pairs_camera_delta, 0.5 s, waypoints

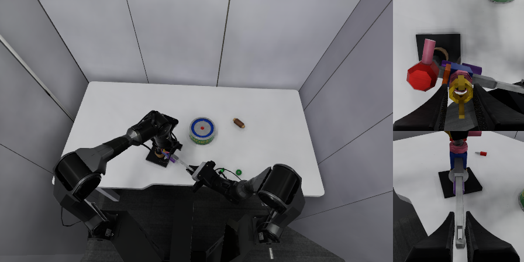R -25 161 884, -73 -25 64, 59 -69 41, 9. L -124 66 858, -3 41 91, 93 34 -12, 27. Camera 936, 2 -49 -87

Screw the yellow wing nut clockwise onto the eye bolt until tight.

R: position x=+0 y=+0 z=+0 rotation rx=+0.1 ry=-0.1 rz=+0.0 grip=-9 | L: position x=-1 y=+2 z=+4 rotation rx=-1.0 ry=-0.8 rz=+0.5 grip=-27
